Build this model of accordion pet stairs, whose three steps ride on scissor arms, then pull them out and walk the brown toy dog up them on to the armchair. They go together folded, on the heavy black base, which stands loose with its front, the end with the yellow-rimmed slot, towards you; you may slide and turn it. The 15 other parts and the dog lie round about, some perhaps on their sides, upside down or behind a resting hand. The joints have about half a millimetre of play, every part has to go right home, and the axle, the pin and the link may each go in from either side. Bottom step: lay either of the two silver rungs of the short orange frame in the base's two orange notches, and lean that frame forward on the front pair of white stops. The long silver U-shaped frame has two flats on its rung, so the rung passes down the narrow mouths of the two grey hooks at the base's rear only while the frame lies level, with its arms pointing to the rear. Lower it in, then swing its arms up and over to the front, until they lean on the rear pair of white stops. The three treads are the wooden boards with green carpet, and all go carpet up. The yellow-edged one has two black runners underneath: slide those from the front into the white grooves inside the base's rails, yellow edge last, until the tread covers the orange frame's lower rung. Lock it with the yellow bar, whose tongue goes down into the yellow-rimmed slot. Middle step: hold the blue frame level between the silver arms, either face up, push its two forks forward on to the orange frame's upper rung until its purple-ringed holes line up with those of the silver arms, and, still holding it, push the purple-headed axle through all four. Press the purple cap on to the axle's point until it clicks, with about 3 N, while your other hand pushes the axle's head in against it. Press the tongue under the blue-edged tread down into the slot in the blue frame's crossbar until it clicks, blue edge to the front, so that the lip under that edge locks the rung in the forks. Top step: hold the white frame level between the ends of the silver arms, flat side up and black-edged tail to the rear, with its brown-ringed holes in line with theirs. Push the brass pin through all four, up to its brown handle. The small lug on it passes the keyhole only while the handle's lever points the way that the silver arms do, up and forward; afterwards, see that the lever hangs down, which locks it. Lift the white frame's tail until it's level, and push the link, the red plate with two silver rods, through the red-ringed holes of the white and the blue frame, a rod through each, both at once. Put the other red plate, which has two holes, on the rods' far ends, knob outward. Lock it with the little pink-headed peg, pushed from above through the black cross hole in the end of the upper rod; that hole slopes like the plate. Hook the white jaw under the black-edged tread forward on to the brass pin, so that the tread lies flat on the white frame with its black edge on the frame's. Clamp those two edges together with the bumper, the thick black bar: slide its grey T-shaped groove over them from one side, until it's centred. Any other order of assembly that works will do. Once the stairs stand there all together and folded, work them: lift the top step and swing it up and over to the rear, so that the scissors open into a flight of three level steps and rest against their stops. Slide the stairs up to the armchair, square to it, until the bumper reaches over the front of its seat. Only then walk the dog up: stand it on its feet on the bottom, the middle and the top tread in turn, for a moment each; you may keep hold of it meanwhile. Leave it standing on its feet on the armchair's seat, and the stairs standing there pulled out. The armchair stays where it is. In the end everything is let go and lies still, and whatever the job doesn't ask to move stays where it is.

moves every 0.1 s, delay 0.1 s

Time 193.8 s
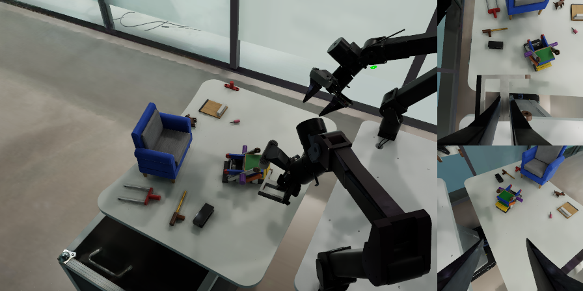C549 R574715474432562460449500586074 L537710396458588523547499588014

L501487530500501504490
L499492534500501504490
L498494538501502504490
L496494525502501504490
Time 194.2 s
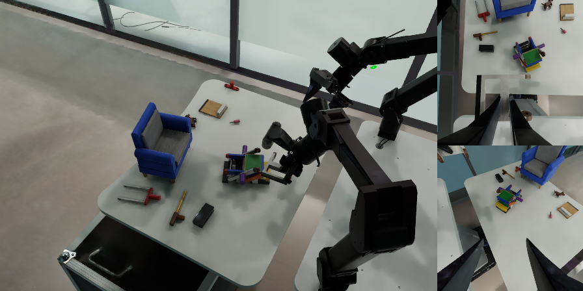C549 R574715474432562460449500586074 L540708409460588523550500586014

L495494525502501504490
L496494532502502503490
L497495540502504503490
L498495526502503503490
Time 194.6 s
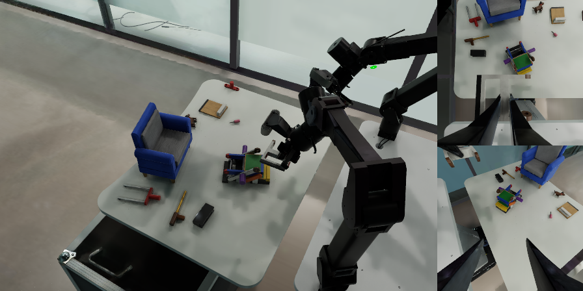C549 R574715474432562460449500586074 L540707420460588525552500585014

L498498526502503503490
L498501533501504503490
L498504540501505503490
L496508539502506503490
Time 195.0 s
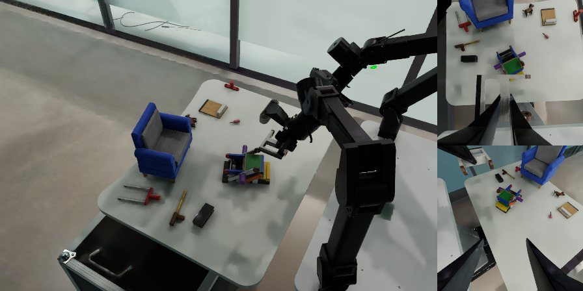C549 R574715474432562460449500586074 L540709431461588526556500583014

L495511537503506503490
L494514536502506502490
L493516535502507502490
L492518534503507503490
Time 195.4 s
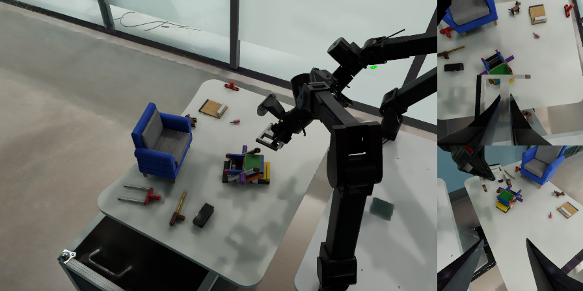C549 R574715474432562460449500586074 L540717444463588529563500578014

L492518533503507503490
L492518533503507503490
L492518533503508503490
L492519533503508503490
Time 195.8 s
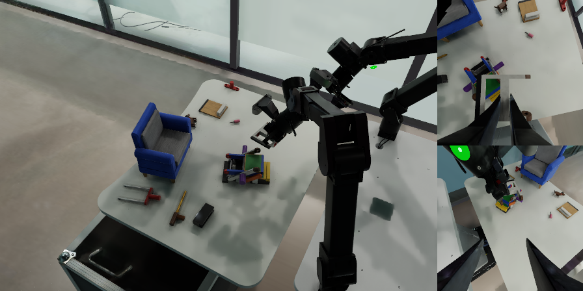C549 R574715474432562460449500586074 L537727454466588533569500572014

L492519533503508503490
L491519533503508503490
L491518533503509503490
L492519533503509503490
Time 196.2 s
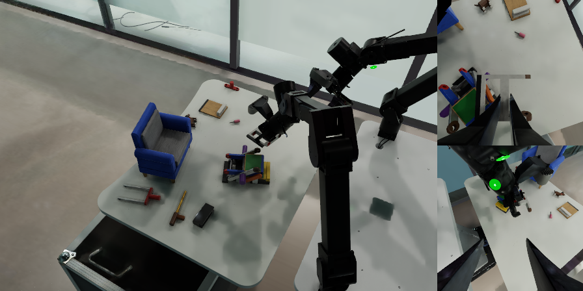C549 R574715474432562460449500586074 L535737465470588536576500564014

L492519532503509503490
L493517530503509503490
L494508522503506503490
L495507517503504503490
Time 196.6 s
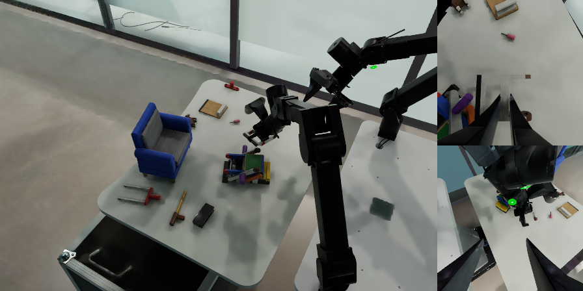C549 R574715474432562460449500586074 L534747475474588540583499556014

L495507514503503503490
L495509512503503502490
L495506511503502502490
L495502512503502503490
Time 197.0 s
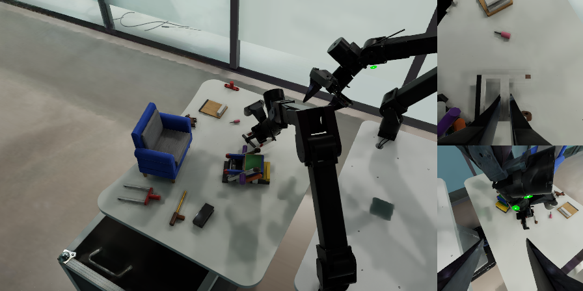C549 R574715474432562460449500586074 L533753478476588541585499552014

L496501511503501503490
L496501509503501503490
L496500509503501502490
L496500509502501502490
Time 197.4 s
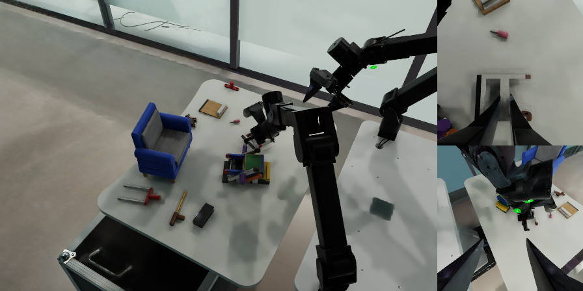C549 R574715474432562460449500586074 L533756480476587542586499551014

L496500508502501502490
L496498506502501503490
L496495506503500503490
L496494506503500503490
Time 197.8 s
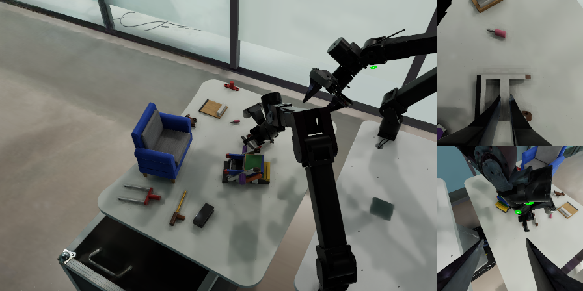C549 R574715474432562460449500586074 L533758481477587543587499549014

L496494505502499502490
L496494504
L496495504
L496496503
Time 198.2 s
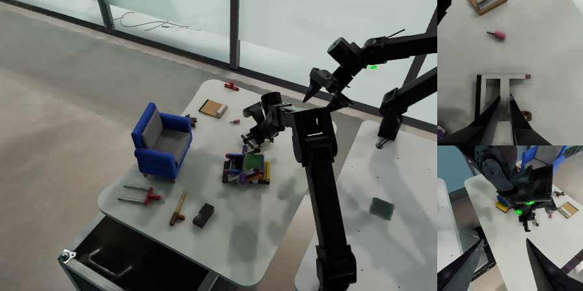C549 R574715474432562460449500586074 L533757481477587543587499549014

L497496503
L498497502
L499498501
hold
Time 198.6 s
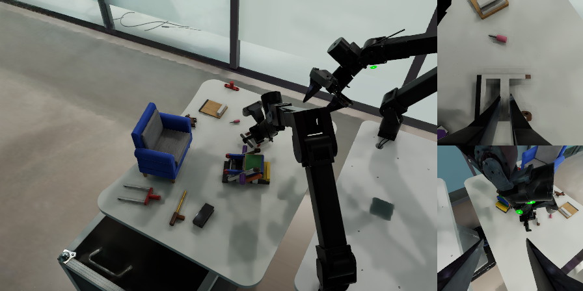C549 R574715474432562460449500586074 L532757482475586544587500550014

hold
L500502501
L500505501
L500508501
L500510499
L500507499
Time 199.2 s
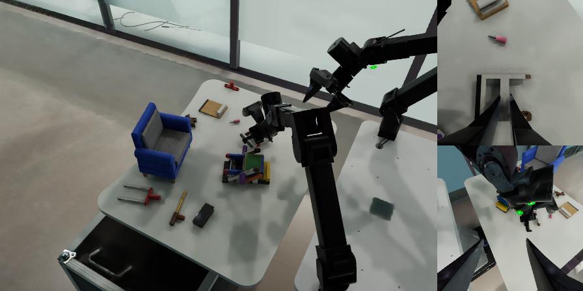C549 R574715474432562460449500586074 L532758482475586545587499550014

L500505499
L500504498
L500503498
L500503498
L501503498
L500503499
L500502499
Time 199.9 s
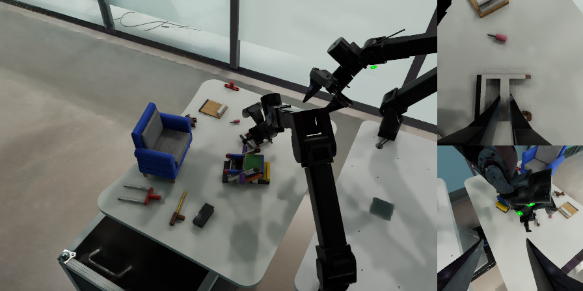C549 R574715474432562460449500586074 L532759482475586545587499550014

hold
L500501499500501501517
L500501499500501500517
L501500499499501500513
L501499500
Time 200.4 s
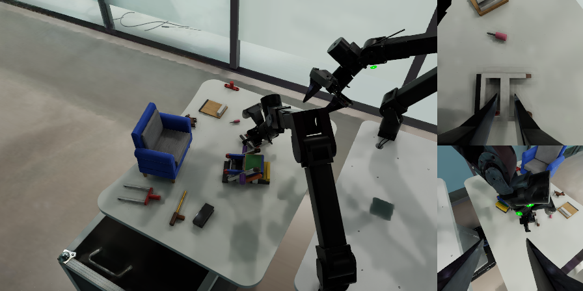C549 R574715474432562460449500586074 L532759482475586544587500550029

hold
hold
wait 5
R496502501497503496500 L502487494
R492505502494506493500 L504473488501501500500
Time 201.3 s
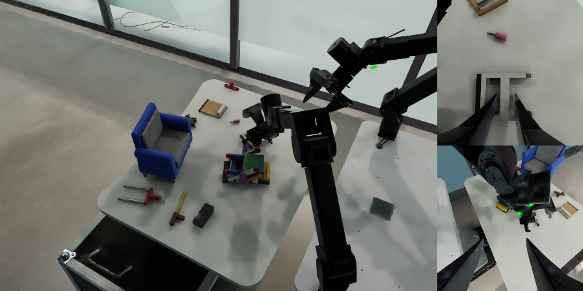C549 R574715474433562460449501586074 L532759482475586544587500549030

R491507502493508491500 L505464486502501501500
R490506503494509491496 L504464483504503501500
R489505504494509491500 L504470476504504501500
R489506504494509491500 L502472476504504502500
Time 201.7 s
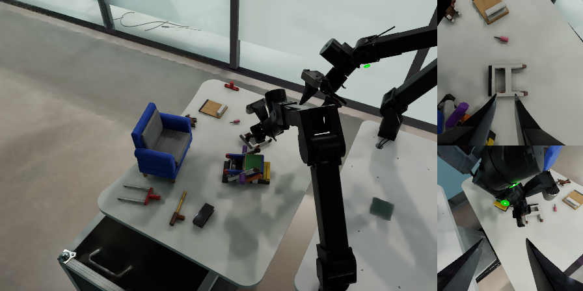C549 R571718475437567461458513590072 L534748475476586546588500547030

R490506503494509490495 L501470478505504502500
R490506503494509490496 L501471476506505502500
R491507503494509490500 L502472475505505501500
R491508502494509490495 L501475474505505501500
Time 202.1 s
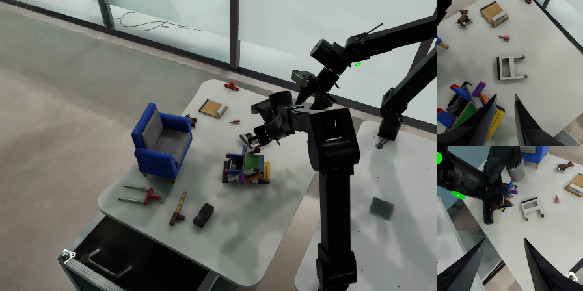C549 R567720476442572462470524592067 L536737464478583551591499541030

R491507502494509490495 L501477472505505502500
R491507503495509490500 L501480471505505502500
R492507503495510489495 L500484470505504502500
R492508502495510489500 L499488468505504501500
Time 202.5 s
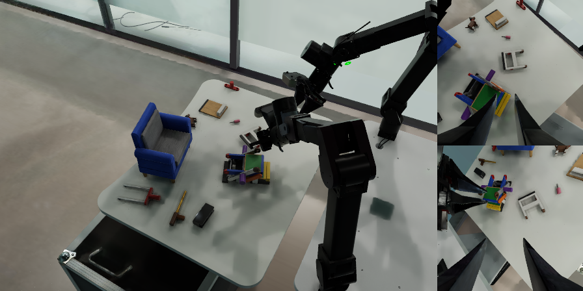C549 R563723477447577464483533593062 L537729453479580556594499535030

R492508502495510489500 L499490467505505501500
R492508503496510489500 L499493467505505502500
R492507503496510489500 L499496466505505502500
R492508502496510489500 L498498466505505502500
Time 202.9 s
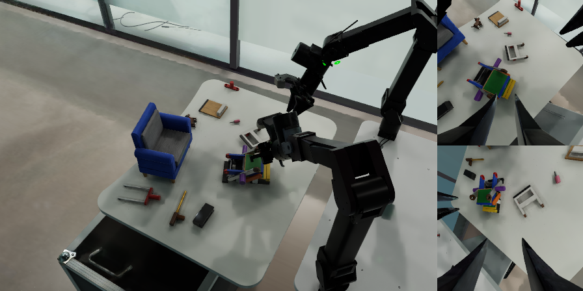C549 R559725478454582466499538592059 L537726438481577561595499530030

R492508502497510489492 L498497467505506501500
R492508503497510489492 L498497467505506501500
R492508503497510489500 L499498466505505502500
R492508503498511489495 L500499466504505502500
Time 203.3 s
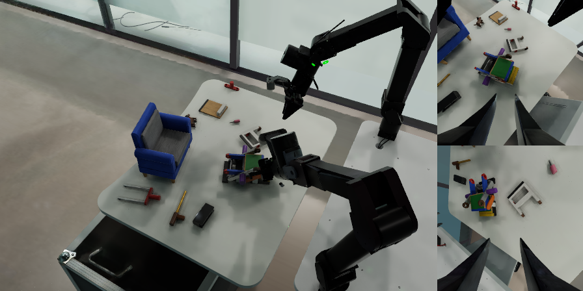C549 R555728478461586468516541590051 L536725424484574566597499524030

R493508502498511489495 L500499466504506502500
R493508502498511489500 L500501465504506501500
R493508503498511489495 L500503464503507500500
R493508503499511489495 L499504464503507501500
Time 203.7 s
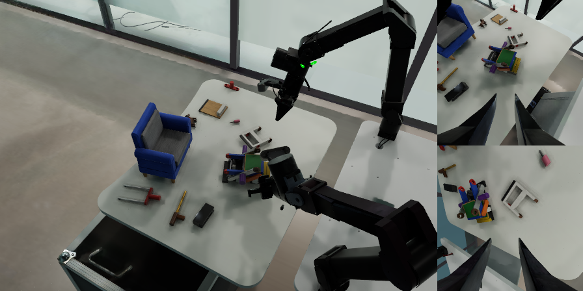C549 R551731479469590470532540586046 L535725410486569571598500519030

R493508503499511489500 L499504464503507501500
R492509502500511489500 L488509480503508501500
R492509503500512488500 L477513496504509500500
R494508503500511489500 L475511504505508502500
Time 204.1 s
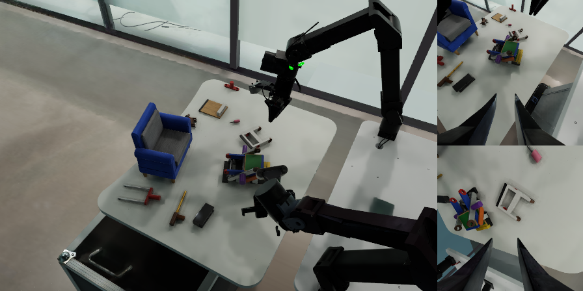C549 R547733480477594474548535581043 L531728399491567573599499514030

R493509504501512488494 L485500506505505504500
R490510504501514486494 L496496505504503503500
R489512504502516485500 L500497503502502500500
R490513504503517484500 L500497502
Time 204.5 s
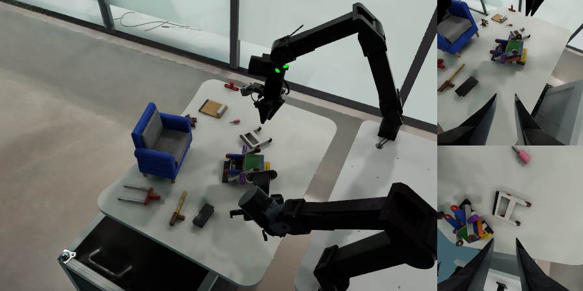C549 R541737481487597478564526573037 L526730400492565575600501510030

R491513504504517484500 L501498502
R493512504504516486500 L502499501
R498508503503511490500 L501500501
R500508502503507493500
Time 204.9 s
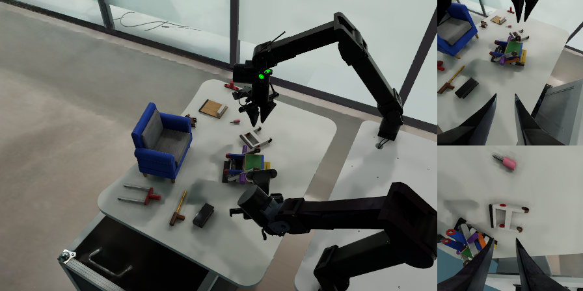C549 R536741482499599483579511560037 L526729400493565576600501508030

R500508501502505495500
R501509500502504495500
R501508501502504496500
R501507501502504496500
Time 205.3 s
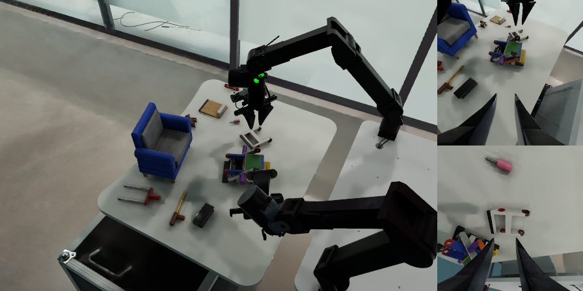C549 R534744482503599485583506555037 L526729400494564576600500508030

R501507501502504496500
R501507501502503496500
R502505500501502497500
R503502501
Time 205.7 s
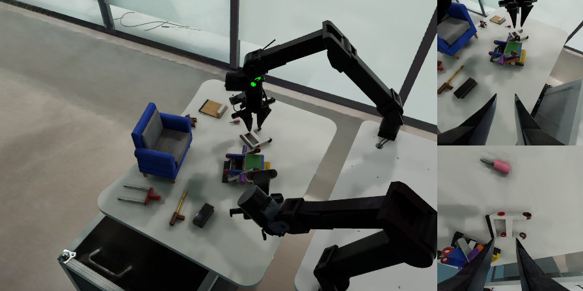C549 R533747482505599487585503552037 L526729400494564576600500508030

R503500501
R503500501
R504500501
R504500501
R503500501
R502500501
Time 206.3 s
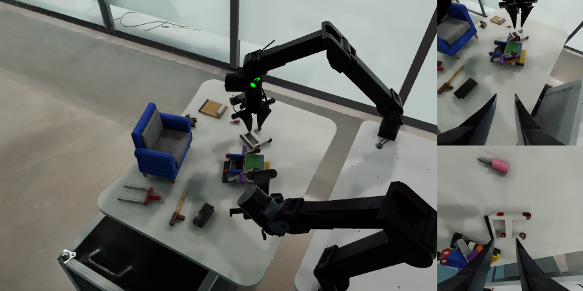C549 R533747482506599487586502552037 L526729400494564576600500508030

hold
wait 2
R502508500
R504514499
R503515499501499500500
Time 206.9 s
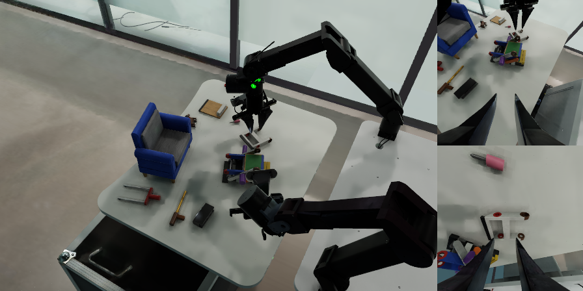C549 R535749482508599487586500552037 L526729400494564576600500508030

R499512500
R498508499
R499508498
R499508498
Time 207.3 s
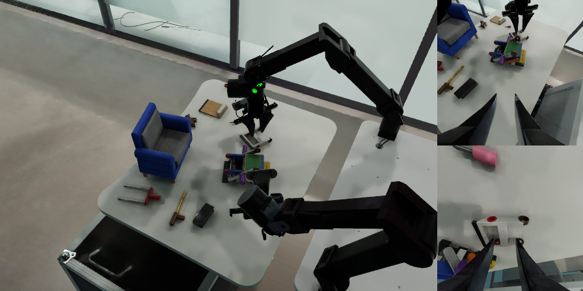C549 R536753482508599488586499552037 L526729400494564576600500508030

R499508498
R499507498
R499508498
R498508498
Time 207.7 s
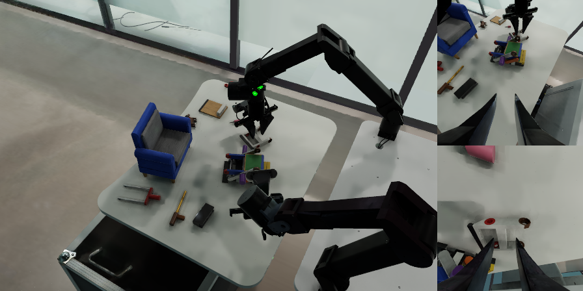C549 R536756482508599488585499552037 L526729400494564576600500508030

R498505499
R499502499
R499501499
R498501499
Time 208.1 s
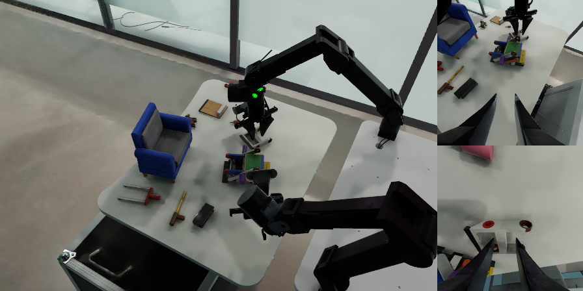C549 R536757481508599488585499552037 L526729400494564576600500508030

R498500499500500501463
R498500499500500501463
R499500500500500500479
R500500500500500500488
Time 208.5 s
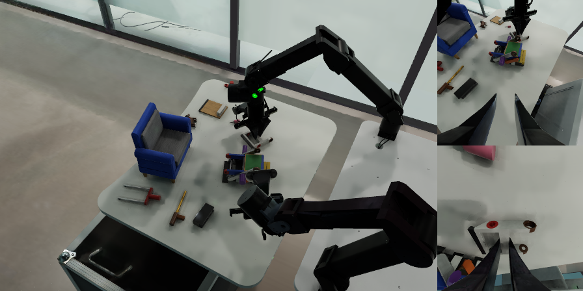C549 R536757481508599488585500552013 L526729400494564576600500508030

R500500500500500500488
R500500500500500500488
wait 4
L486505497501502501500
L472509495502505502500
L469509495503506503500
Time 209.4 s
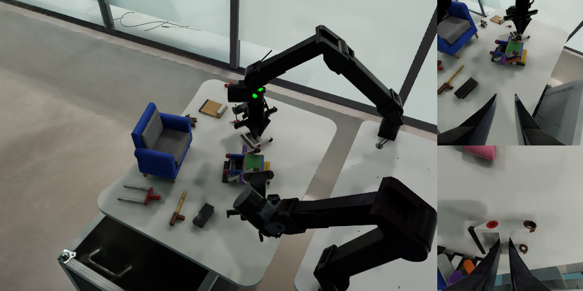C549 R536757481508599488585500552014 L523731400495564577600499507030

L470507497503508504500
L469508497503508503500
L472509496502508503500
L474510495502508502500
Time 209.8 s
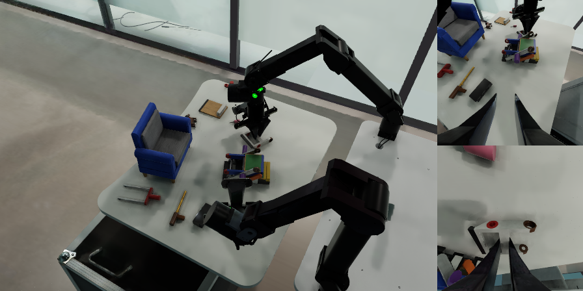C549 R536757481508599488585500552014 L509734398498561579600503500030

L472511494503508501500
L475510494503507501500
L476509495502507501500
L473510495502508501500
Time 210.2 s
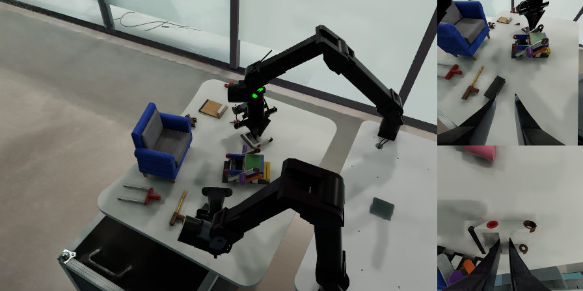C549 R536757481508599488585500552014 L496738396502559581600505493030

L476510495502507500500
L476510494503507500506
L474509495503508500506
L477508495503507500500
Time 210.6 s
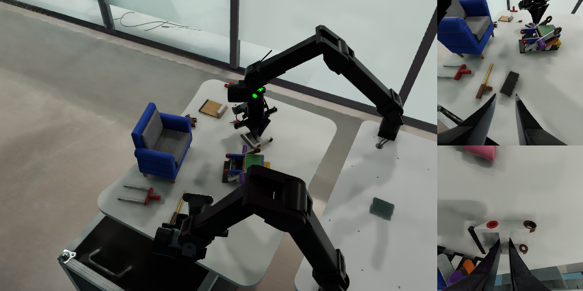C549 R536757481508599488585500552014 L484742395508557582598508485034

L478508495503507499500
L479508496503507499500
L482507496502506499500
L489504498502504498500
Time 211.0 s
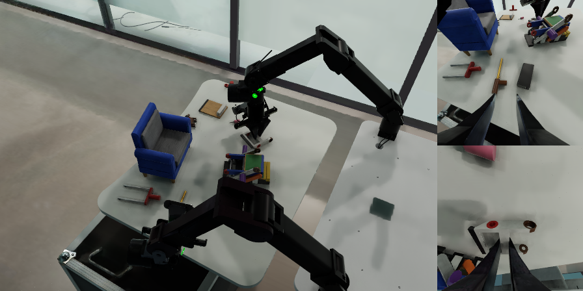C549 R536757481508599488585500552014 L472746393513555582597511477035

L494505502502503498500
L496506505502503498500
L496505505501502498500
L497503504501502498500
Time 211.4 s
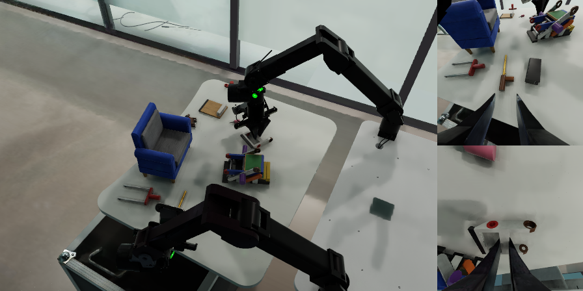C549 R536757481508599488585500552014 L467749393515555582596512474035

L499503504501502498500
L501503504501502498500
L500503504502501498500
L499502504
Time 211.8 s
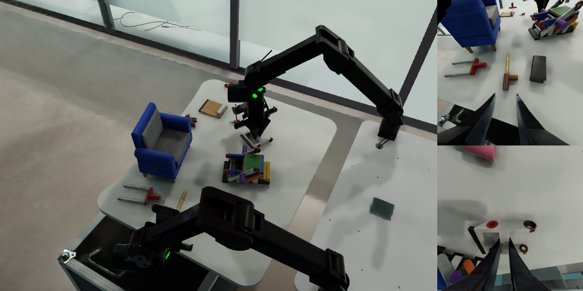C549 R536757481508599488585500552014 L465751394516554582595512473035

L501501504
L502500503
L503499502
L504498502
